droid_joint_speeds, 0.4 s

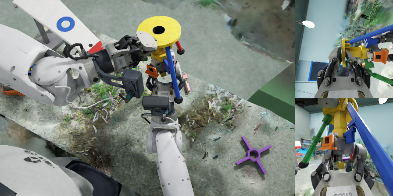R joints -68 -55 39 -92 -58 17 -41, 512 -84 278, 69 39 61, 40 -91 13, 61. L joints 156 63 -149 -120 66 40 -40, 484 -61 395, 80 -61 -1, -17 -21 -96, 9. Camera 176 -213 956, 30 17 -94, 48 -88 0

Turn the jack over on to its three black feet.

[0.00, 0.00, 0.00, -0.01, 0.00, 0.00, 0.00, 0.43, 0.00, 0.00, 0.00, -0.01, 0.01, 0.00, 0.00, 1.00]
